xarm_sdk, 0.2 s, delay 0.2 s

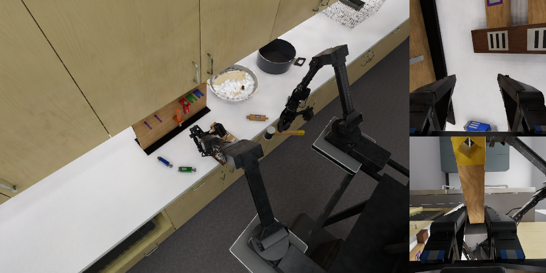R 218 -150 198, -28 96 0, 0 0 100, 22. L 526 100 75, 49 -18 -85, -84 16 -52, 58. Camera 85 525 1132, 35 -39 -86, -75 -67 0
right.set_servo_cartesian([218.3, -150.4, 198.2, 90.1, 0.2, -163.5])
right.set_gripper_position(289)
left.set_servo_cartesian([525.6, 100.3, 74.8, -148.8, -4.5, -103.3])
left.set_gripper_position(753)

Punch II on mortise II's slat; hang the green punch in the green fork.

right.set_servo_cartesian([218.4, -150.4, 198.2, 90.2, 0.3, -163.5])
right.set_gripper_position(93)
left.set_servo_cartesian([502.3, 142.6, 67.8, -159.0, 5.9, -115.8])
left.set_gripper_position(762)
